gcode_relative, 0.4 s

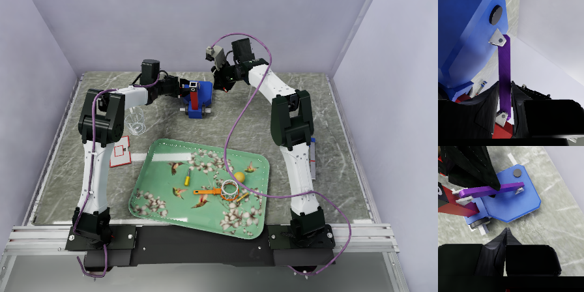R 550 -40 115, 39 71 -59, 88 -48 1, 0. L 566 44 97, 53 -74 -42, 58 -5 81, 18. Camera -197 -38 878, 53 -2 -85, -1 -100 1

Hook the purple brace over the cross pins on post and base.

T2 G91 G1 X-0.2 Y0.2 Z-0.4 A0.0 B0.3 C0.0 S3.0
